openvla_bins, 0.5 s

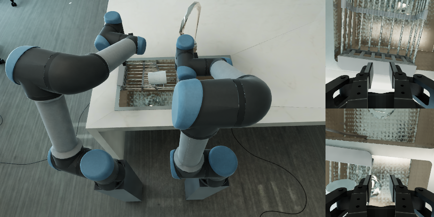R 99 -166 1089, 1 39 92, 11 91 -39, 26. L -227 -278 1153, 1 49 87, 15 86 -48, 24. Camera 989, -2 -49 -87

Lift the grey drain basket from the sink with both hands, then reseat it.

121 128 144 129 134 139 79 130 120 148 129 134 139 73
